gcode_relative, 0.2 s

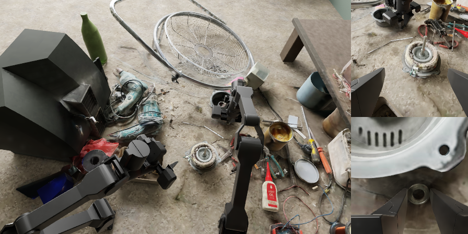R 483 -263 13, 8 0 -100, -8 -100 0, 24. L 195 8 217, 56 -64 -53, -75 -66 1, 71. Camera -85 -18 898, 54 2 -84, 7 -100 3

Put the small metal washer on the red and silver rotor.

T1 G91 G1 X0.0 Y0.4 Z-0.3 A0.1 B0.0 C0.0 S16.7
T2 G91 G1 X0.0 Y0.0 Z0.0 A0.0 B0.0 C0.0 S70.5
